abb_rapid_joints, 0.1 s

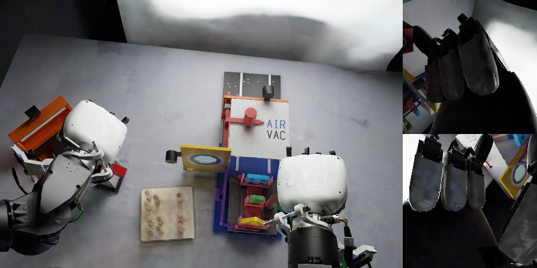R joints -24 -66 20 -91 -86 26, 328 -106 158, 14 38 -91, -99 6 -13, 42, tips 46 105 69, 49 37 75, 28 75 5, 41 72 -10, 52 72 -28. L joints 37 -36 24 -87 -53 159, 337 264 130, -1 -10 -100, 100 -6 0, 28, tips 36 -97 73, 37 -43 75, 22 -73 10, 36 -72 -4, 50 -71 -18. Camera 163 20 731, 40 9 -91, 21 -98 0
T_ROB_R: MoveAbsJ [-23.6,-65.8,19.5,-90.7,-85.7,26.3], vmax, fine, tool0;
T_ROB_R: g_MoveTo 42.3;
T_ROB_R: Set_thumb [45.9,104.7,69.0];
T_ROB_R: Set_index [49.3,36.7,74.5];
T_ROB_R: Set_middle [28.0,74.7,4.9];
T_ROB_R: Set_ring [41.3,72.3,-9.6];
T_ROB_R: Set_little [52.3,71.8,-27.6];
T_ROB_L: MoveAbsJ [37.1,-35.8,23.5,-87.0,-53.2,159.1], vmax, fine, tool0;
T_ROB_L: g_MoveTo 28.0;
T_ROB_L: Set_thumb [35.5,-97.4,72.8];
T_ROB_L: Set_index [36.8,-43.0,75.2];
T_ROB_L: Set_middle [21.5,-72.9,10.3];
T_ROB_L: Set_ring [35.7,-72.0,-3.5];
T_ROB_L: Set_little [50.5,-70.6,-17.6];

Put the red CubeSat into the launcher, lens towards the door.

T_ROB_R: g_MoveTo 47.6;
T_ROB_R: Set_thumb [46.0,104.5,69.0];
T_ROB_R: Set_index [49.3,36.9,74.5];
T_ROB_L: MoveAbsJ [39.5,-37.0,24.4,-84.9,-53.5,156.6], vmax, fine, tool0;
T_ROB_L: g_MoveTo 0.0;
T_ROB_L: Set_thumb [35.5,-97.5,72.9];
